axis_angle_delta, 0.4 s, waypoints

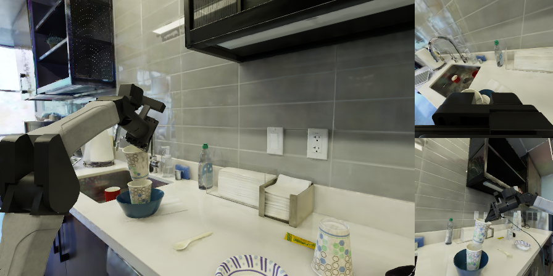R 416 343 254, 71 57 -41, 47 -82 -33, 3. Camera 64 -376 370, 66 74 -10, 75 -66 -1

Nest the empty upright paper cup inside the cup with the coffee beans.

position: 0.4 1.1 0.6; rotation: 0.90 -0.36 -0.26 2.1; gripper: 0.0
